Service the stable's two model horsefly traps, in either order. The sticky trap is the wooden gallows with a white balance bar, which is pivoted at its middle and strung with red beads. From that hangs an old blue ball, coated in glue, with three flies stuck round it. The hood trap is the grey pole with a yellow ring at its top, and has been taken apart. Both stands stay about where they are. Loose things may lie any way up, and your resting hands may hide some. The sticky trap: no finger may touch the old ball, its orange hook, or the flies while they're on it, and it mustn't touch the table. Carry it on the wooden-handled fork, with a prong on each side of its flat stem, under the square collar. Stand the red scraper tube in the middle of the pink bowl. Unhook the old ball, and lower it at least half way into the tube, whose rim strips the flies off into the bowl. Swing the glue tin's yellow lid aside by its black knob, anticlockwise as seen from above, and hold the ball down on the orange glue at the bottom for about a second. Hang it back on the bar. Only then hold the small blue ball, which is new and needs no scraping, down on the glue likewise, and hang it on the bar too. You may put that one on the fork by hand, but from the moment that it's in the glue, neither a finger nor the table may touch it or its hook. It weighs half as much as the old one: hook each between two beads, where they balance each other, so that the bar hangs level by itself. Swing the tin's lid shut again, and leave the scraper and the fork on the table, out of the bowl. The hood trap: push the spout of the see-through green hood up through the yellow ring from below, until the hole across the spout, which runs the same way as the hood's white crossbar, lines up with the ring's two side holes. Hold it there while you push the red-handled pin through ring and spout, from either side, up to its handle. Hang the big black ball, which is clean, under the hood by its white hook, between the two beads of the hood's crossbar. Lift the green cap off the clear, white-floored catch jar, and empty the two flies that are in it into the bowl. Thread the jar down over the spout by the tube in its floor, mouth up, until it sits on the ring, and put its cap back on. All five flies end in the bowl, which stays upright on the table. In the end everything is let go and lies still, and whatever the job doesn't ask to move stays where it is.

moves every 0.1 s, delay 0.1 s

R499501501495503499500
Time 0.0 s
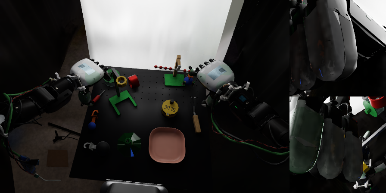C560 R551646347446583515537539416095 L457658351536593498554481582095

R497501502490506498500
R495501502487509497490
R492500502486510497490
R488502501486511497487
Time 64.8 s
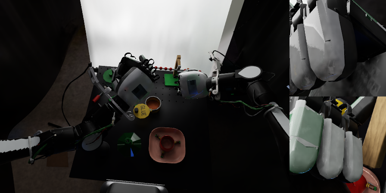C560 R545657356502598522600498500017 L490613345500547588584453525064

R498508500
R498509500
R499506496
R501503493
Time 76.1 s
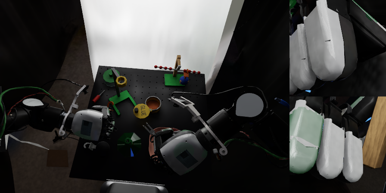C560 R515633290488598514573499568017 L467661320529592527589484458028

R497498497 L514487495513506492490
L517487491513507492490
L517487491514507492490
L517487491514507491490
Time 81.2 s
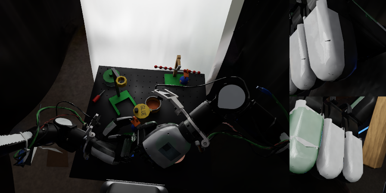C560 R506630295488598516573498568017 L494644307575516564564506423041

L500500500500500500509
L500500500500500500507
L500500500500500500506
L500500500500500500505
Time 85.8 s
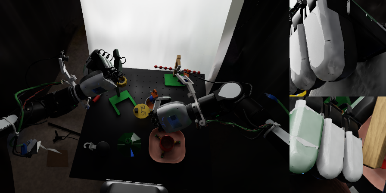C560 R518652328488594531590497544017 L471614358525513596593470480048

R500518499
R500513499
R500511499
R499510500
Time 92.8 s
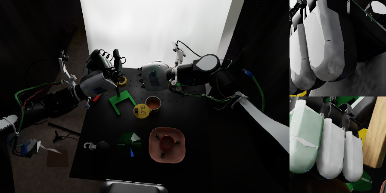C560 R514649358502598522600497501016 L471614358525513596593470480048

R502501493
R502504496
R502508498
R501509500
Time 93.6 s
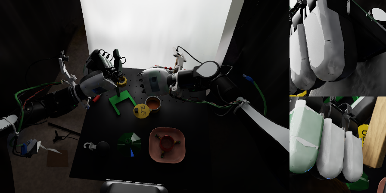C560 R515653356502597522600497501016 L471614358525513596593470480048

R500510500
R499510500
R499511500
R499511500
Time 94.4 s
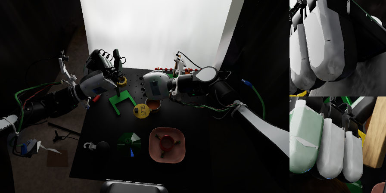C560 R515658356503597522600497500016 L471614358525513596593470480048

R500502491
R502502488
R503501486
R503501486
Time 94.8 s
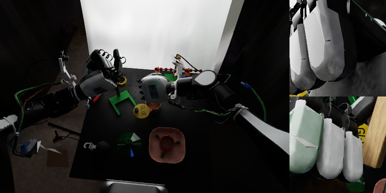C560 R514658351502597523600498501016 L471614358525513596593470480048

R503501492
R503502494
R502501494
R502502492
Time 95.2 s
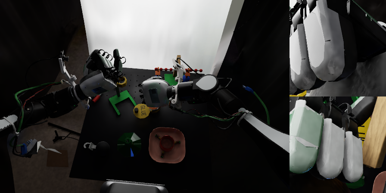C560 R514658348502597522600497501016 L471614358525513596593470480048

R501502491
R502501492
R502501494
R502502497
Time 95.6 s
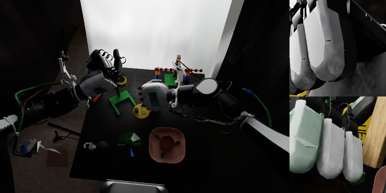C560 R514658345502597522600497501016 L471614358525513596593470480048

R502502499
R502502499
R501501500
R501501500
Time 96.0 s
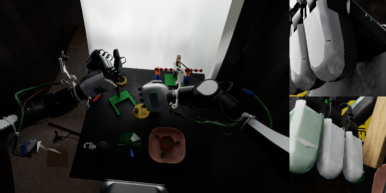C560 R515658345502597522600497501016 L471614358525513596593470480048

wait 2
R508504497503498500490
R515506494506496500490
R526511490507496500490
R532512489509496501490
R535513488508496500490
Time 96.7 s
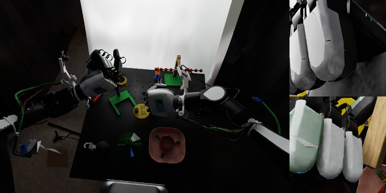C560 R519660344499594534600498507016 L471614358525513596593470480048

R536515487508497500490
R534513488509496501490
R534515487508496500490
R535515486508495500490
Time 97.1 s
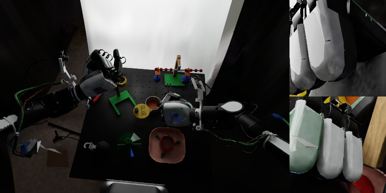C560 R530664340495588548599498514016 L471614358525513596593470480048

R537515487509495500490
R536516487509496500490
R531517488507496500490
R523515489504496501490
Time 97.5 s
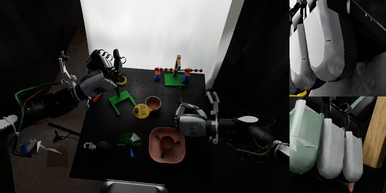C560 R542668335490579560598497521016 L471614358525513596593470480048

R515514493503497501490
R508514495502498501490
R504513495501498501490
R502511495501498501490
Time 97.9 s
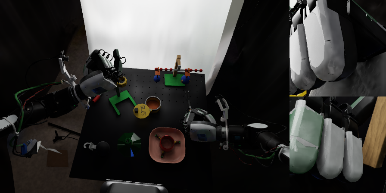C560 R549673333488576564597495523016 L471614358525513596593470480048

R501507497
R499507498
R498507499
R497508499
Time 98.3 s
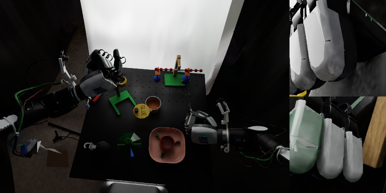C560 R550676333488575565597495524016 L471614358525513596593470480048

R497508499
R497506499
R497503499501499501521
R497500499501499501521
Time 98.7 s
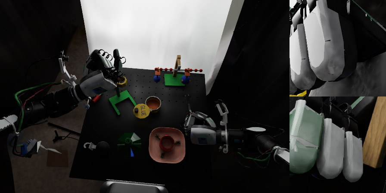C560 R550678333488575565597495524017 L471614358525513596593470480048

R498500499500500501516
R498500499499500501510
R498501499499500501507
R499500500500499501506
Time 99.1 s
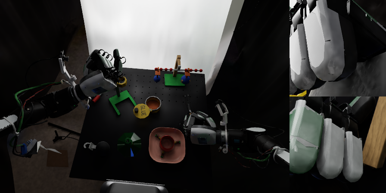C560 R550678333487575565597495524026 L471614358525513596593470480049

R499500499500499500505
R499501500500500500505
R500500500500500500505
R500500500500500500505
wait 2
R502490497
R503480494
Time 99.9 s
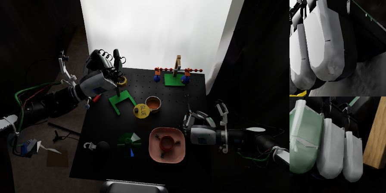C560 R550678332486575565597496525028 L471614358525513596593470480049

R500475494496502500500
R498473497493504500500
R490477502490506501500
R484483505486507502500
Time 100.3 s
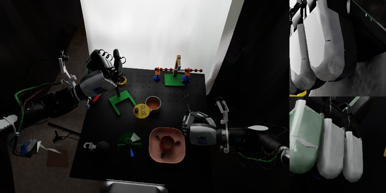C560 R547671329488583555598500521028 L471614358525513596593470480049

R480486507485507503505
R477486507486507503505
R476487508486507503505
R475488508485506504500
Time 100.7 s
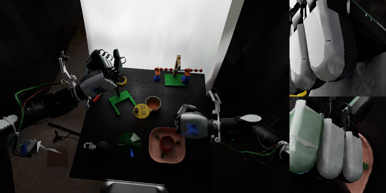C560 R540669330490593536599507511028 L471614358525513596593470480049

R475488509485506504500
R473489508485506504500
R473489509485506503505
R473490509485506503500
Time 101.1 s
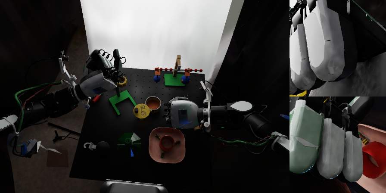C560 R532666331488599512599512498028 L471614358525513596593470480049

R471490509485506504505
R471491508484506504500
R472492508484505503505
R471492508485505503500
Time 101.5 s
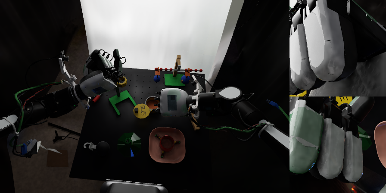C560 R524663333484598487598514484029 L471614358525513596593470480049

R471492508484505504500
R471493506483505504500
R471493507484505503500
R471494506484505503500
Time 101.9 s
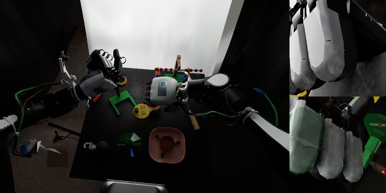C560 R514661335476589462594512469029 L471614358525513596593470480049

R470493506484505503505
R471494506483505503505
R480496505491502502500
R481497505492502501500
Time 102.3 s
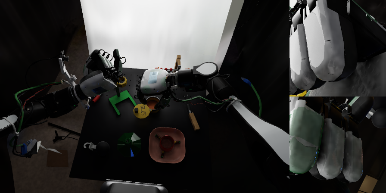C560 R506659337469579447591508460030 L471614358525513596593470480049

R482497502489503502500
R483497504490503502500
R488498502494501501500
R488498502496501501500
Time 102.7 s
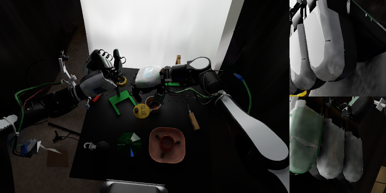C560 R501658338466571438589504455030 L471614358525513596593470480049

R489498501495502501500
R490498502494502501500
R490497501494501501500
R489497502495501501500
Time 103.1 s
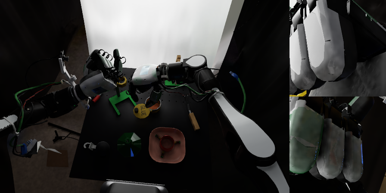C560 R499657338463565434588502452030 L471614358525513596593470480049

R488497501495501501500
R492499501497501501500
R495499500
R498500500
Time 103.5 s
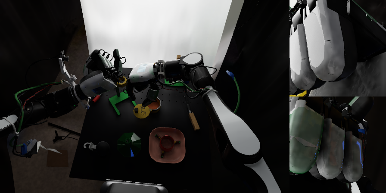C560 R496657339461561431587500451030 L471614358525513596593470480049

hold
hold
hold
hold
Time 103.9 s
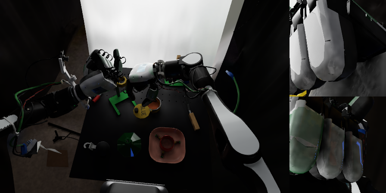C560 R496657339461561431587500451030 L471614358525513596593470480049

R499506498
R498512495
R498517494
R499516493
R499513495
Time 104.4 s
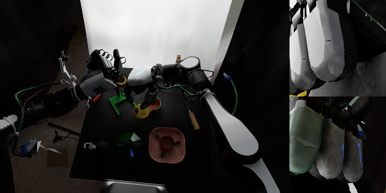C560 R494661337461561431587500451030 L471614358525513596593470480049

R500509496
R501507498
R501507498
R501507498
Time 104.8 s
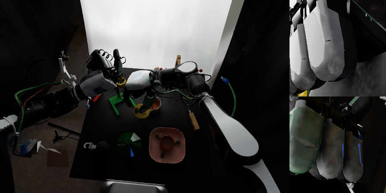C560 R493664335461561431587500452030 L471614358525513596593470480049

R501507498
R501508498
R502506499
R502503499500502499468
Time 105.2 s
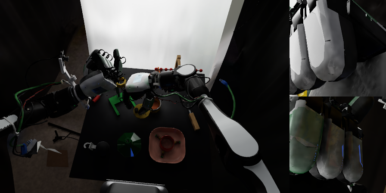C560 R493666334461561431587500452030 L471614358525513596593470480049

R502501501500502500468
R503500501500501500482
R503500501500500500493
R502500501500500500493
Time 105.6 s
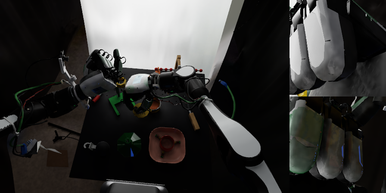C560 R492667334461561431587500451010 L471614358525513596593470480049

R502500501500501500493
hold
hold
hold
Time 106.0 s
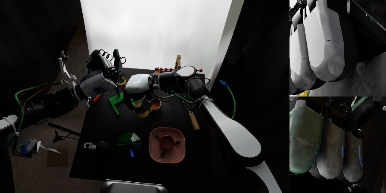C560 R493667334461561431587500451010 L471614358525513596593470480049

hold
R500500504500508500493
R500500508500516500493
R504500510500520499493
R506500510500520499493
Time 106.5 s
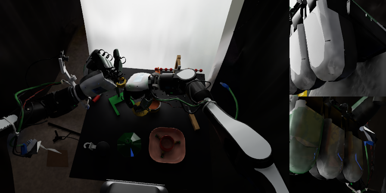C560 R492667336451561437579500439010 L471614358525513596593470480049

R507500509500520499493
R507500509500521499493
R507500509500521499493
R507499509500520498493
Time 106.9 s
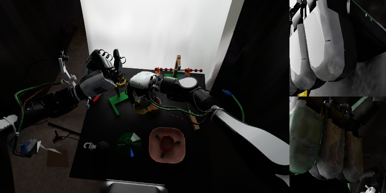C560 R493667340436561453559500419010 L471614358525513596593470480049

R507499508499520497493
R507499508499520498493
R506498507500519499493
R506499507500520499493
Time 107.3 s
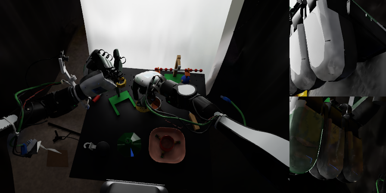C560 R495667344426562474531497405010 L471614358525513596593470480049

R506499507501520501493
R506500505503519501493
R507501504503519500493
R507501504502519500493
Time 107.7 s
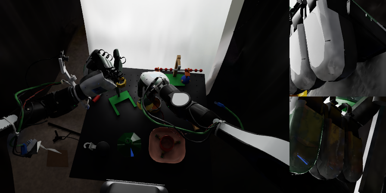C560 R498667347421561494506499400010 L471614358525513596593470480049

R506501503501519500493
R506500503500519500493
R505500503500519499493
R505500502500519499493
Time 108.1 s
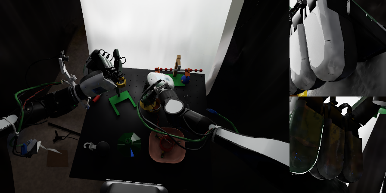C560 R502667349423561519474499403010 L471614358525513596593470480049

R505500502501519499493
R505500501501519499493
R505500501500519499493
R505500500500519499493
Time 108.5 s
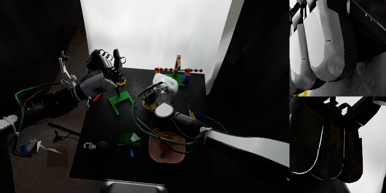C560 R506667350430561538452499413010 L471614358525513596593470480049

R505500500500519499493
R504500499500519499493
R500500499501511499493
R499500499501510499493
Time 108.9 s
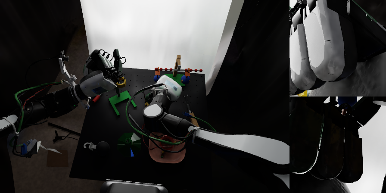C560 R510667350443561554431499428010 L471614358525513596593470480049

R501500498500512500493
R501500498500511500493
R501500498500512500493
R502500497500513499493
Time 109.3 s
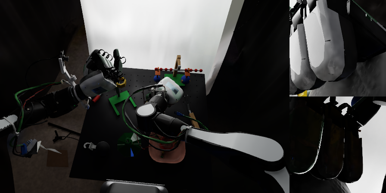C560 R512667350452561563420499440010 L471614358525513596593470480049

R502500497500512499493
R498499498500507500524
R496500499500502500524
R496500499500500500517
